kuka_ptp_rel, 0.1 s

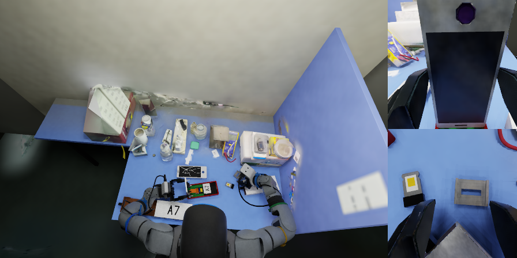R joints -35 -58 37 14 31 24 46, 306 -193 39, 33 50 -80, 83 -55 0, 53. L joints -29 61 -80 21 -75 -62 -56, 214 78 103, 21 -97 11, -98 -22 -1, 64. Camera 6 42 1026, 50 2 -87, 8 -100 2

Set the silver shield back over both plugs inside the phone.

R: PTP_REL {A1 -0.17, A2 0.06, A3 -0.04, A4 0.42, A5 0.07, A6 0.11, A7 0.24}
R: GRIP(54.0)
L: GRIP(52.5)
